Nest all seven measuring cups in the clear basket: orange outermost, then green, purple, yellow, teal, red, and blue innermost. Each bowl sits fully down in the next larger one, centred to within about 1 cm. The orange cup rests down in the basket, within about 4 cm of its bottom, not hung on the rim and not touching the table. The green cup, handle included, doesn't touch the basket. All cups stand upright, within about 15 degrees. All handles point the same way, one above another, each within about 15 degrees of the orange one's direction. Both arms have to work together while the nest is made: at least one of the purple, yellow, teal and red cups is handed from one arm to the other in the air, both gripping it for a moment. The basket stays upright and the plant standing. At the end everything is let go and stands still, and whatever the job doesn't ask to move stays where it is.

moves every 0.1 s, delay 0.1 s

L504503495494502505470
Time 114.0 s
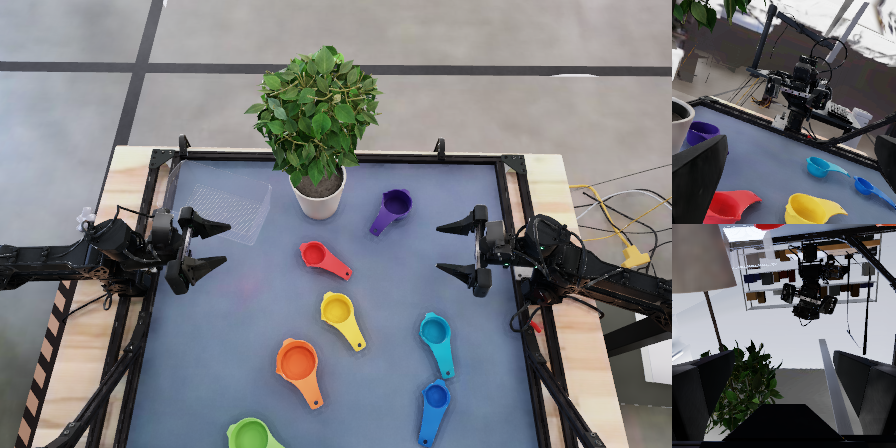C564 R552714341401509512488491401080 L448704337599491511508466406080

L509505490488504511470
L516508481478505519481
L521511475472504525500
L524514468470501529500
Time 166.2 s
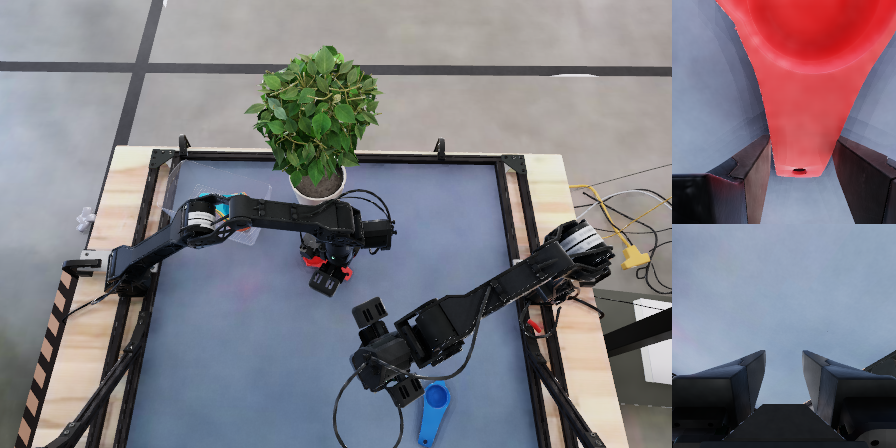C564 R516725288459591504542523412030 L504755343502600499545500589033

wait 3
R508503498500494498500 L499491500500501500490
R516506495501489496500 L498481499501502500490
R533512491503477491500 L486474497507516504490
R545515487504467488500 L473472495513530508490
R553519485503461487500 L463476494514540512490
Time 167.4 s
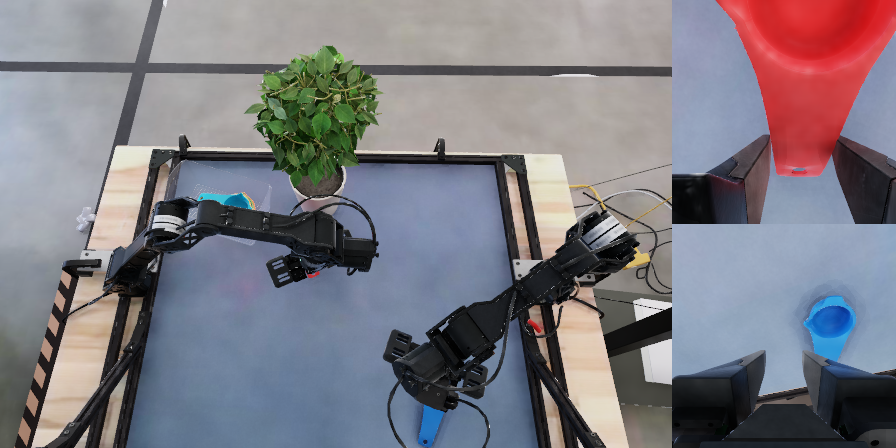C564 R547736280490598484595505469030 L485739341487597523593504535033

R541518488495468494500 L449479511494544519490
R524516491496481497500 L448479514491544517490
R511514493498492499500 L448481516490545514490
R503508497 L450484518491546510490
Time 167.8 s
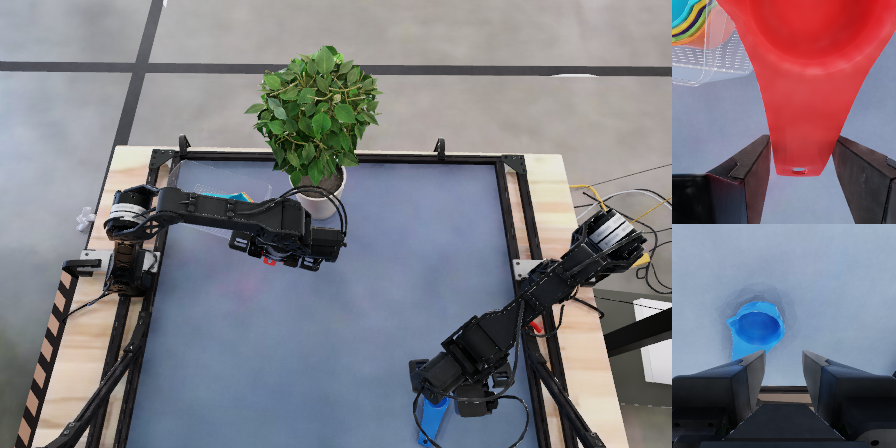C564 R561743275504597476600497506030 L462729346478595524590529466033

R501503499 L452487519493546507490
L455490520496545505490
L456492520497543505490
L460494522496539505490
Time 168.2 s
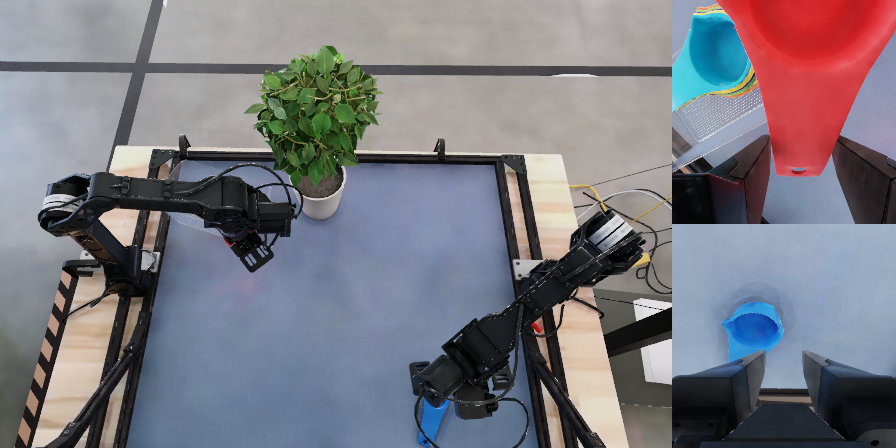C564 R562744274505597476600497506030 L444724354487595527550530419033

L463496523494536506490
L466498525492532507490
L469499525490530509490
L473500527486528512490
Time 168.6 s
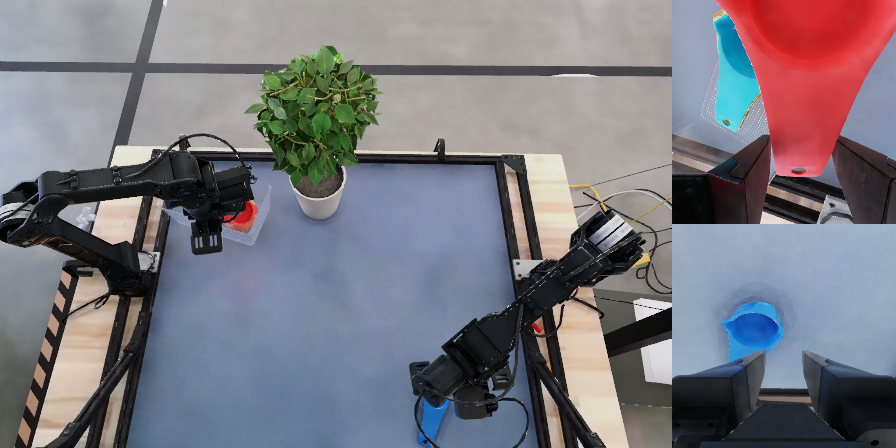C564 R562744274505597476600497506030 L430723364490597522506522403033

L475502529483528515490
L483502523485521512490
L489502516489514509490
L496501507495506505490
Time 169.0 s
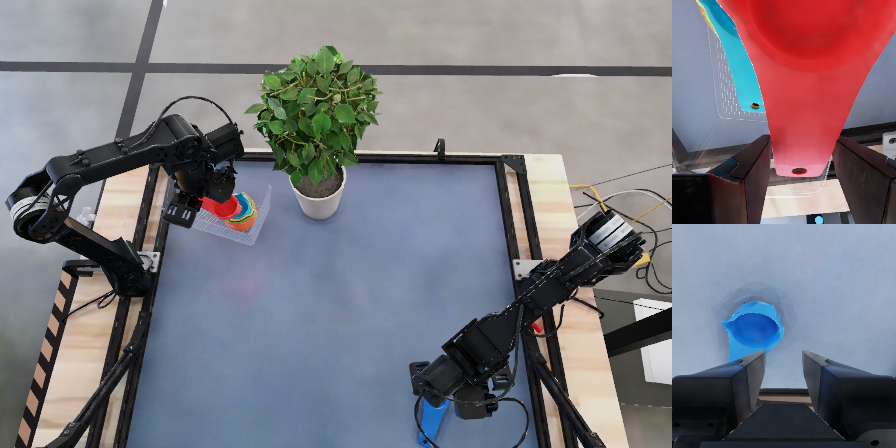C564 R562744274505597476600497506030 L423723373479597508476503403033

L499501503498502502490
hold
hold
hold
